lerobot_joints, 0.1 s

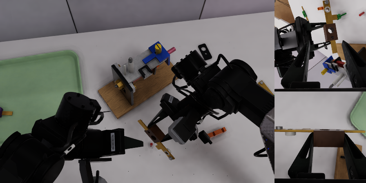R joints 33 118 -106 62 47 -100, 253 -26 155, -27 77 -58, 73 55 39, 40. L joints -40 95 -91 47 -32 135, 219 40 226, 1 -76 -65, 14 64 -75, 47. Camera 71 47 912, 36 -5 -93, -14 -99 0
{"right_j1.pos": 33.1, "right_j2.pos": 117.8, "right_j3.pos": -106.0, "right_j4.pos": 62.4, "right_j5.pos": 47.3, "right_j6.pos": -99.7, "right_grip.pos": 43, "left_j1.pos": -39.6, "left_j2.pos": 95.5, "left_j3.pos": -91.4, "left_j4.pos": 47.2, "left_j5.pos": -31.8, "left_j6.pos": 134.5, "left_grip.pos": 51}

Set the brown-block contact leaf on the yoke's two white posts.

{"right_j1.pos": 34.7, "right_j2.pos": 118.1, "right_j3.pos": -108.1, "right_j4.pos": 64.7, "right_j5.pos": 50.4, "right_j6.pos": -107.3, "right_grip.pos": 0, "left_j1.pos": -39.6, "left_j2.pos": 95.5, "left_j3.pos": -91.4, "left_j4.pos": 47.2, "left_j5.pos": -31.8, "left_j6.pos": 134.5, "left_grip.pos": 52}
